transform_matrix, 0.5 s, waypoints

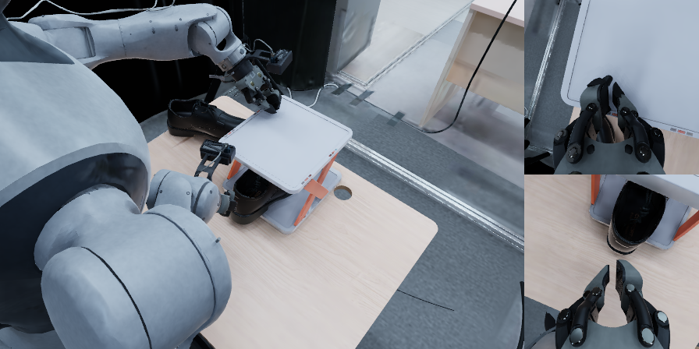R 291 0 128, 53 25 -81, 42 -91 -1, 9. L 551 78 193, 20 -66 -72, -96 -28 -1, 0. Camera -31 -405 836, 48 43 -77, 67 -74 0
right matrix: 0.736 0.419 0.532 0.291 0.336 -0.908 0.251 0.000 0.588 -0.006 -0.809 0.128; gripper: 0.009
left matrix: 0.201 -0.959 0.201 0.551 -0.695 -0.284 -0.660 0.078 0.690 -0.007 -0.724 0.193; gripper: 0.000

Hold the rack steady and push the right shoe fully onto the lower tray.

right matrix: 0.706 0.498 0.503 0.289 0.400 -0.867 0.297 0.004 0.584 -0.008 -0.812 0.088; gripper: 0.000
left matrix: 0.212 -0.957 0.198 0.549 -0.699 -0.290 -0.654 0.081 0.683 0.000 -0.730 0.188
